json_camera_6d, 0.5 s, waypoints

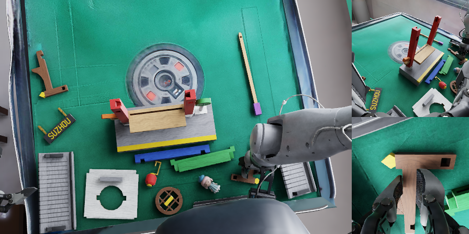R 219 157 1125, -4 42 91, -99 -15 2, 18. L -333 100 812, 70 -69 15, 70 65 -28, 120. Camera 1147, 0 -17 -98
{"right": {"position": [0.219, 0.157, 1.125], "rotation": [-0.146, 0.897, -0.418, -0.988, -0.152, 0.021], "gripper": 0.018}, "left": {"position": [-0.333, 0.100, 0.812], "rotation": [-0.092, -0.301, -0.949, 0.704, 0.655, -0.276], "gripper": 0.120}}

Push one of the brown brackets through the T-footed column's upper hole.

{"right": {"position": [0.220, 0.153, 1.102], "rotation": [-0.148, 0.898, -0.415, -0.988, -0.150, 0.028], "gripper": 0.000}, "left": {"position": [-0.333, 0.099, 0.812], "rotation": [-0.092, -0.301, -0.949, 0.704, 0.654, -0.276], "gripper": 0.121}}
